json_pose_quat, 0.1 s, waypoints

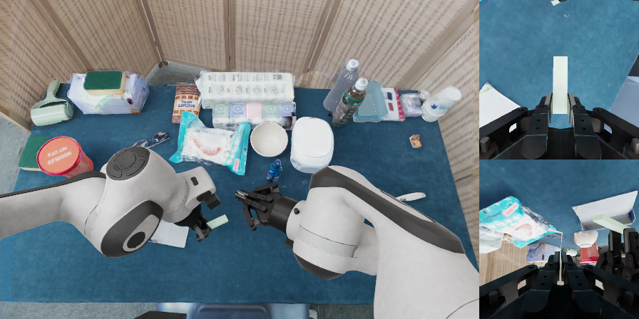R 409 7 166, 39 76 -51, -88 48 5, 2. L 337 100 127, -14 -28 -95, -80 -53 28, 18. Camera 241 13 849, 36 1 -93, 7 -100 1
{"right": {"position": [0.409, 0.007, 0.166], "rotation": [0.415, -0.432, 0.754, 0.270], "gripper": 0.002}, "left": {"position": [0.337, 0.100, 0.127], "rotation": [0.161, 0.874, -0.459, 0.003], "gripper": 0.018}}

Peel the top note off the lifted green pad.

{"right": {"position": [0.409, 0.007, 0.162], "rotation": [0.394, -0.438, 0.766, 0.258], "gripper": 0.000}, "left": {"position": [0.339, 0.100, 0.125], "rotation": [0.157, 0.872, -0.463, 0.009], "gripper": 0.000}}
